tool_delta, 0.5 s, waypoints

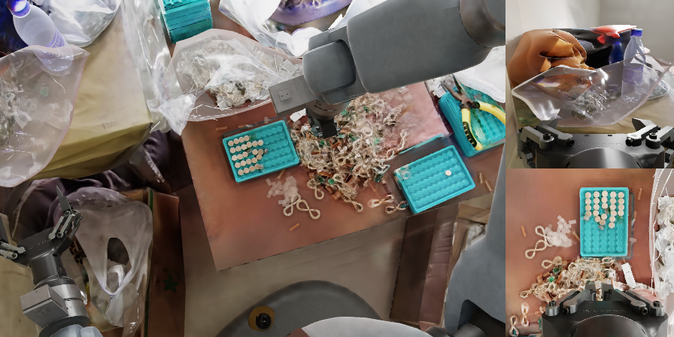R 114 1011 322, 0 100 1, -31 -1 95, 9. L -384 964 185, -42 28 86, 90 1 43, 103. Camera 1117, 0 97 24, 100 0 0

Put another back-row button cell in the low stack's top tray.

R326414503500500500491
